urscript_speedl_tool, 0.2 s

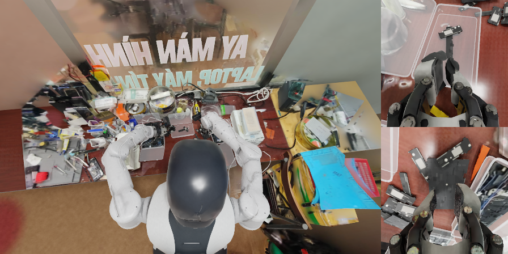R 113 1209 510, -7 99 11, 85 0 53, 27. L -114 1191 516, 84 46 30, 34 0 -94, 0. Camera 1237, 1 91 41, 100 -1 0

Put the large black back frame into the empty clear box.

speedl(in_tool([-0.009, -0.002, 0.047, 0.00, 0.00, 0.00]), a=5) # right
rq_move(200) # right
speedl(in_tool([0.000, 0.000, 0.000, 0.00, 0.00, 0.00]), a=5) # left
rq_move(255) # left
